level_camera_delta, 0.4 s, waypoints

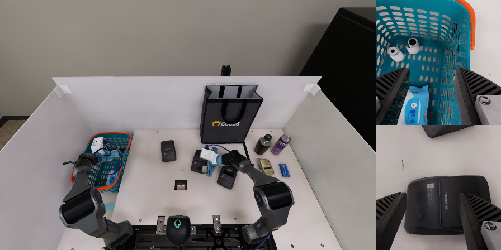R 79 839 428, -60 74 29, 29 -14 95, 61. L -444 810 468, 1 77 64, 99 -7 8, 52. Camera 1063, 0 76 64, 100 0 0

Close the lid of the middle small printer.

R498498498498500500501 L457498539502503508501
